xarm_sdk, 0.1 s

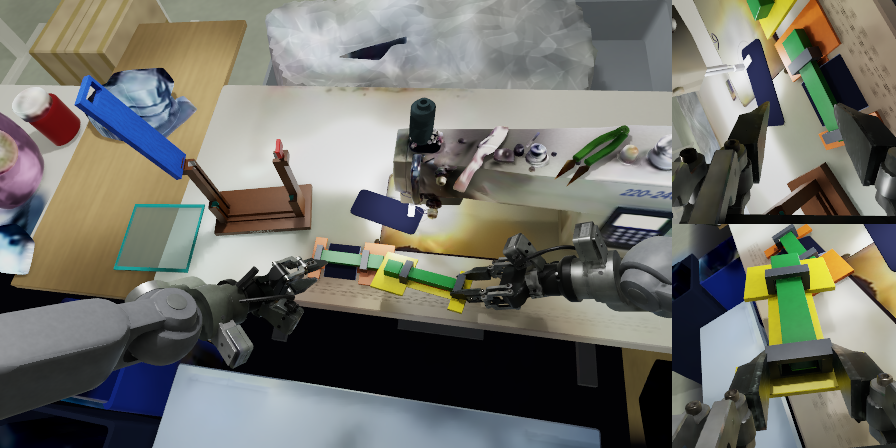R 420 -73 84, 10 84 -53, 89 -32 -34, 42. L 426 178 123, 52 -52 -68, -46 50 -73, 44. Camera 154 -2 870, 44 18 -88, 8 -98 -16
right.set_servo_cartesian([420.0, -72.7, 84.0, -147.3, -51.0, 43.9])
right.set_gripper_position(403)
left.set_servo_cartesian([425.7, 178.1, 123.3, -132.8, 1.1, -136.2])
left.set_gripper_position(426)

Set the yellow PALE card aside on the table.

right.set_servo_cartesian([422.9, -106.0, 73.5, -152.8, -54.3, 50.6])
right.set_gripper_position(0)
left.set_servo_cartesian([424.4, 178.7, 121.9, -134.3, 12.0, -146.9])
left.set_gripper_position(437)
